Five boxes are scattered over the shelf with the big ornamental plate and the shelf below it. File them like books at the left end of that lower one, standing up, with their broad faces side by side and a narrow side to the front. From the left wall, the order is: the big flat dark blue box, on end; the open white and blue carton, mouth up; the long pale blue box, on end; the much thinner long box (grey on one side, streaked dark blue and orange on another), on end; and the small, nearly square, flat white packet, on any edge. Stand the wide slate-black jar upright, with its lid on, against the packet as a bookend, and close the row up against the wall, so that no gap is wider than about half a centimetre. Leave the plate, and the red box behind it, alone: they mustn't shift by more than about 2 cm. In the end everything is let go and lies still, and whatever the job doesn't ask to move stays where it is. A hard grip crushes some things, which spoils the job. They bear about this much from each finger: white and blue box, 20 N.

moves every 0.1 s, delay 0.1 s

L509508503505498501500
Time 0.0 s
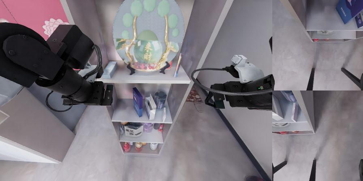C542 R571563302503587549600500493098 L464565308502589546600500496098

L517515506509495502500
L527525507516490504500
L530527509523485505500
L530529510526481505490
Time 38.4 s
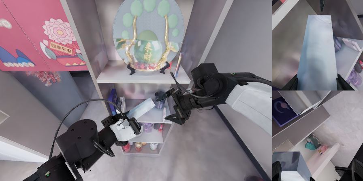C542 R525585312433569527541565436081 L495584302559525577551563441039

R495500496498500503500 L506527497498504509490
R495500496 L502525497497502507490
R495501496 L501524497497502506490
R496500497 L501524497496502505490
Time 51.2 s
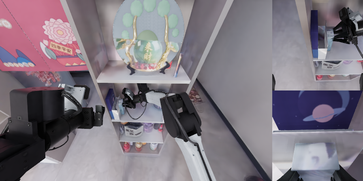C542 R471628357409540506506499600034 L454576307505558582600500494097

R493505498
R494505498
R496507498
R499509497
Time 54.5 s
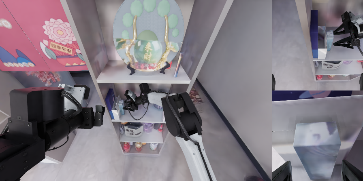C542 R478634357411544505508505600058 L454576307505558582600500494097

R533472499506498504500
R536465497508499505500
R535459483510508506500
R531452472513515507500
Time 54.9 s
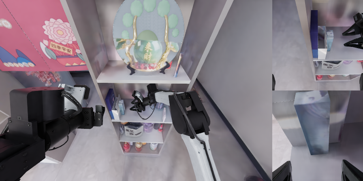C542 R491634356410543510512502599058 L454576307505558582600500494097

R527448459508524507500
R526452456502530507500
R526456460497535506500
R528457467494538506500
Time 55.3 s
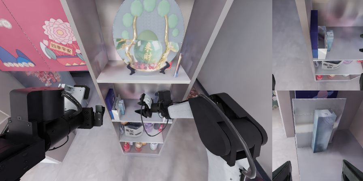C542 R501621340414534538537490592058 L454576307505558582600500494097

R527449477495540504494
R525441482497541504494
R525433487499541503492
R528432490500543502495
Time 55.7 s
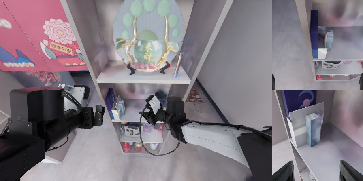C542 R508606329433537565568496573050 L454576307505558582600500494097

R531430492501543501493
R533428493502544501495
R536422501505544502493
R538411508510544503495
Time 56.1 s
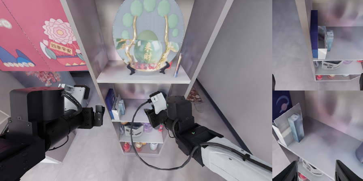C542 R515592322464546581590496543041 L454576307505558582600500494097

R543412513513544505500
R545416515514542505500
R549422520515541505500
R549427525516539505500
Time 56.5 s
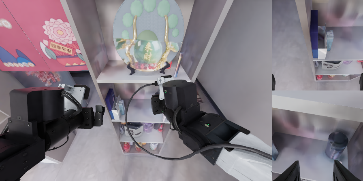C542 R527572327498540592600493505039 L454576307505558582600500494097

R546439525514534504500
R544446522513530504500
R535454515512523504500
R526461509510517503500
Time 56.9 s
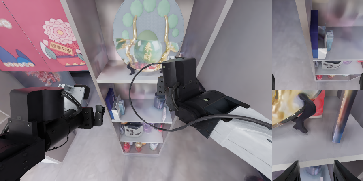C542 R538560336525532591597495475039 L454576307505558582600500494097

R516470503508511503500
R510474500507507502500
R507477498507505502500
R505477499506504502500
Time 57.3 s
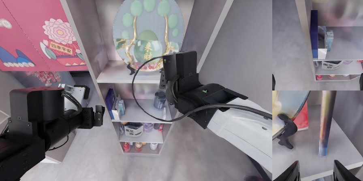C542 R541558337531530590595496469039 L454576307505558582600500494097

R504478499506503503500
R504478499506503503500
R503482498505502502500
R503488498503502501500
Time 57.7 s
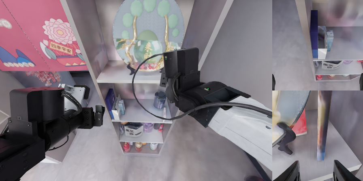C542 R541555337533528590594498467039 L454576307505558582600500494097

R502492498
R501494498
R500497499
R499498499
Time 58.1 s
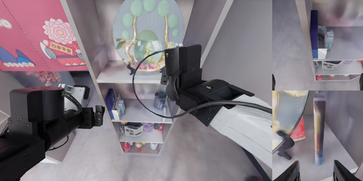C542 R542553337534526590594499465039 L454576307505558582600500494097

R499498499
hold
hold
hold
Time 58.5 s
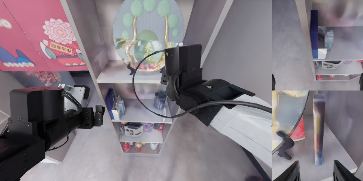C542 R542553337534526590594499465039 L454576307505558582600500494097

R505500509501498501500
R510501518501497500500
R511503525500496500495
R506508528498495499495
R500512529497494498492
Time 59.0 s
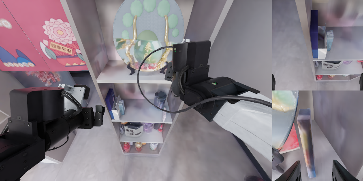C542 R547550342535524591593502464035 L454576307505558582600500494097

R499513527497494498492
R497511519497495498494
R497509513497496498500
R495507509498496499500
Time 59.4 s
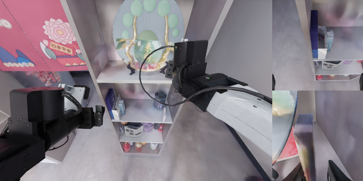C542 R548552347532525591594501466027 L454576307505558582600500494097

R496507508498497499500
R497509507498497498500
R497508507498498498500
R498508506498498499495
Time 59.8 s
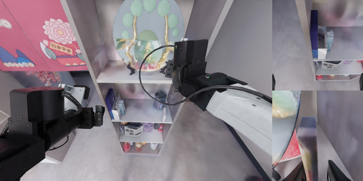C542 R547553348532525592595501467025 L454576307505558582600500494097

R498507504498499499495
R499503502499499500492
R500501500500500500492
R500500500500500500492
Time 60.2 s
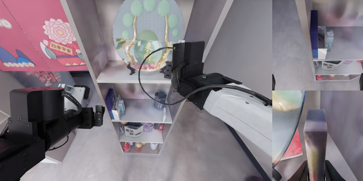C542 R547554349530526592595500469016 L454576307505558582600500494097

R500500500500500500493
R500500500500500500494
R500500500500500500495
R501500500500500500495
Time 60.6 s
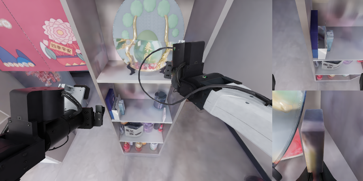C542 R547554349530526592595500469006 L454576307505558582600500494097

R501500500500500500495
R500500500500500500495
R500500500500500500495
R499497496500500500506
R498494493
R496493487
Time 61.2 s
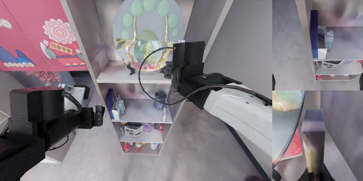C542 R547554349530526592595500469006 L454576307505558582600500494097

R495492482
R495491480
R496492483
R498495484
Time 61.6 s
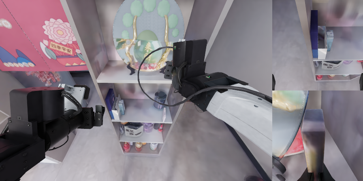C542 R546552346529526592595499470006 L454576307505558582600500494097

R498499485
R498500484
R498500483
R498502483
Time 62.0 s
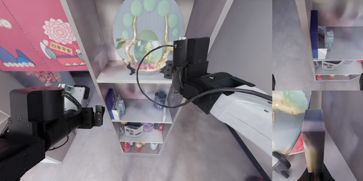C542 R545550343529525592595499470006 L454576307505558582600500494097

R499504484
R500506487
R501507490
R500508491
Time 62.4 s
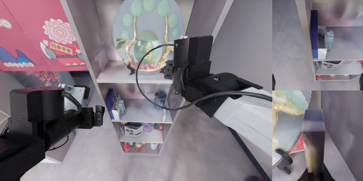C542 R544549341530525592595500470006 L454576307505558582600500494097

R500508491
R500508491
R500507492
R501504494
R501502496
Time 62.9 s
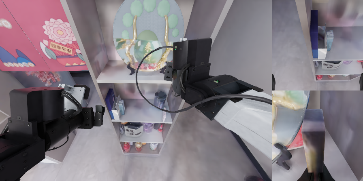C542 R544550340530526592595500469006 L454576307505558582600500494097

R500502498
hold
hold
hold
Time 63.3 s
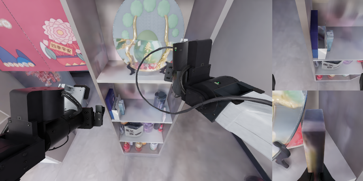C542 R544551339531526592595500468006 L454576307505558582600500494097

hold
R491501489499499500500
R483501479498497500500
R473504470499496501500
R470507467501496501500
R469521474501497501500
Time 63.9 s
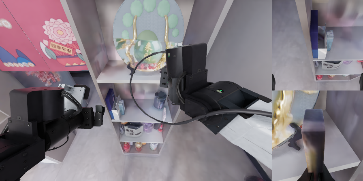C542 R533554329523528593597499476006 L454576307505558582600500494097

R471532483501499501500
R473544496501500501500
R474551504501500501500
R474559509501500500500
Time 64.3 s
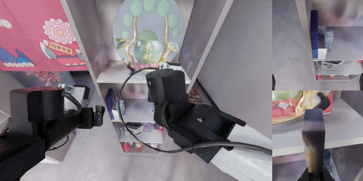C542 R524564326520526595598502479006 L454576307505558582600500494097

R471565510
R471566510499499498500
R471564510
R473564510499499499500
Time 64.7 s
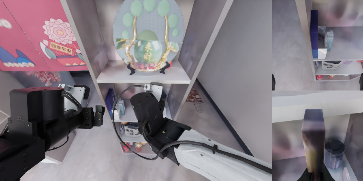C542 R514584329517524596598504481006 L454576307505558582600500494097

R472564510499499499500
R472564512499498498500
R472563514498498497500
R472563518497497497500
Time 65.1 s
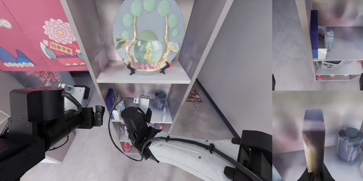C542 R503604333514523596599505484006 L454576307505558582600500494097

R471559522498497497500
R466551530499496499500
R462546535500494500500
R462545537499493499500
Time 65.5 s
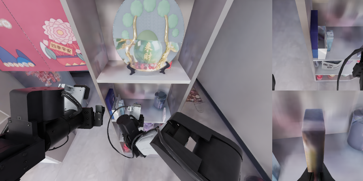C542 R495624340513525596599502486006 L454576307505558582600500494097

R463546538498493498500
R467541535499493498500
R472535532499494499500
R482525525500495499500
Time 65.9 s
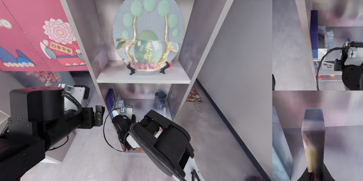C542 R484638349508527596600500492006 L454576307505558582600500494097

R488518521500496500500
R493511515
R495506512
R497504510
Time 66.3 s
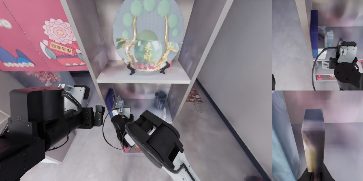C542 R482642352506527596600500494006 L454576307505558582600500494097

R498504510
R498504509
R500504507
R500502504
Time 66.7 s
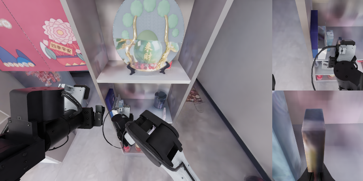C542 R481643353505527596600500495006 L454576307505558582600500494097

R499501502
hold
hold
hold
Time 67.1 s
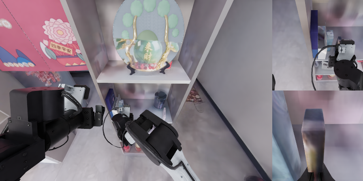C542 R481643354504527596600500496006 L454576307505558582600500494097

hold
R500501503
R499501506
R500501506
R501502507
R500503507
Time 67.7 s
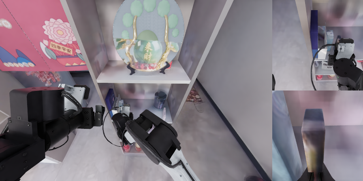C542 R481643356504526596600501495006 L454576307505558582600500494097

R500504506
R500504506
R500505507500500499500
R500504506
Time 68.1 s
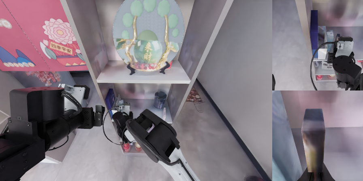C542 R480643359504526597600501495006 L454576307505558582600500494097

R501504503
R501502501
hold
hold
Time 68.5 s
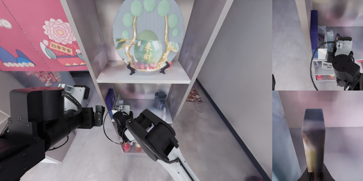C542 R480644359504526597600500495006 L454576307505558582600500494097

R500501501
R500503501
R500503500
R501503500
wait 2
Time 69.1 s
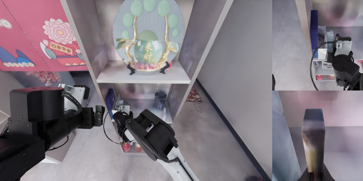C542 R480645359504526596600500495006 L454576307505558582600500494097

R500500500500500500519
R500500499500500500519
R500500499500500500511
hold
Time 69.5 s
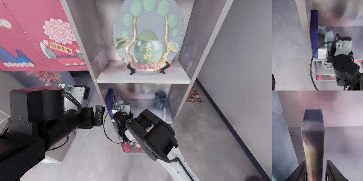C542 R480645359504526597600501495024 L454576307505558582600500494097

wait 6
R500501497
R499501495
R499501491
R499502487
R501503484
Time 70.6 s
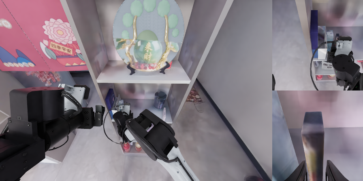C542 R481645359504525597600501495024 L454576307505558582600500494097

R499501481
R498498478
R498495476
R501491469500502501500
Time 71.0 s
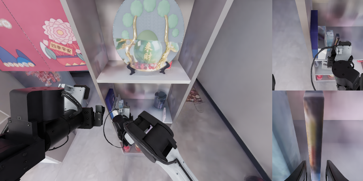C542 R480649353504527596600498496024 L454576307505558582600500494097

R504486464501503502500
R520481464501504504500
R536478467500505505500
R552480471499506504500
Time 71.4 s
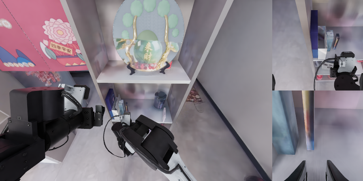C542 R485650341504530595600496497024 L454576307505558582600500494097

R560482474498507504500
R565486477498508504513
R565489477497508505513
R562492480497507505516
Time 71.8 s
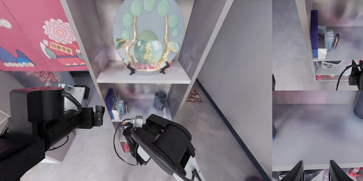C542 R509647331513534593599497487038 L454576307505558582600500494097

R562494483497506504511
R562495489496505504505
R562498493495503503500
R552497498496501502500
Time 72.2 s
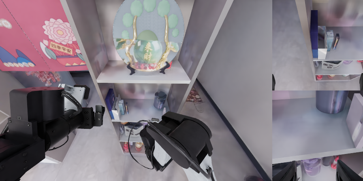C542 R530647328520538590598500479046 L454576307505558582600500494097

R543498499496498501500
R526497499497496501500
R515495499498496501500
R503494499499496501500
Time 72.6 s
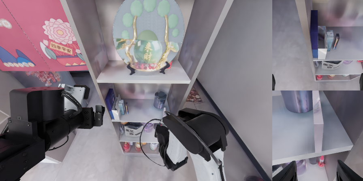C542 R543649329521543588597499477046 L454576307505558582600500494097

R500492499500497501500
R499492498
R500493497
R501494497
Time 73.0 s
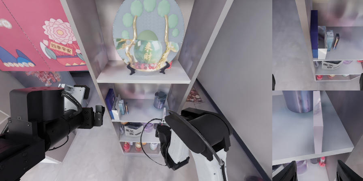C542 R543648329519543588598500479046 L454576307505558582600500494097

R501494497
R501495498
R501497498
hold
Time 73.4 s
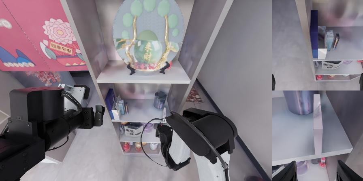C542 R543647328519542589598500479046 L454576307505558582600500494097

hold
hold
hold
R503501511
R505502521
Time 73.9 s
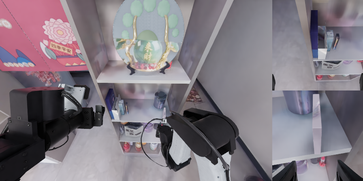C542 R544648329519544588598499479046 L454576307505558582600500494097

R505501529502499500495
R501500532502498500495
R500506526500498500492
R500509523499498500492
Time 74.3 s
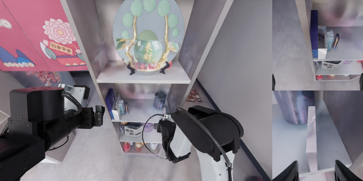C542 R546646337520542589598501478039 L454576307505558582600500494097

R499510515499498500492
R498509509499498499492
R497509505499499499492
R497508505499499500495
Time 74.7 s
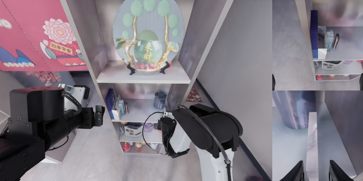C542 R546646339519542589598500479026 L454576307505558582600500494097

R497507505
R497507505
R498506503499500500495
R499504501500500500495
